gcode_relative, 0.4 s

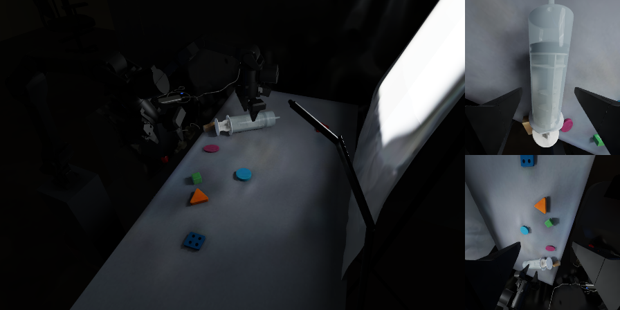R 372 -132 217, 31 26 -91, -94 -8 -35, 86. L 473 282 77, 4 -6 -100, 66 -75 8, 86. Camera 778 -620 698, -29 69 -67, 92 39 0

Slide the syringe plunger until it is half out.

T1 G91 G1 X-1.8 Y17.0 Z-5.1 A0.9 B3.6 C-3.2 S85.9
T2 G91 G1 X1.8 Y-1.0 Z-19.5
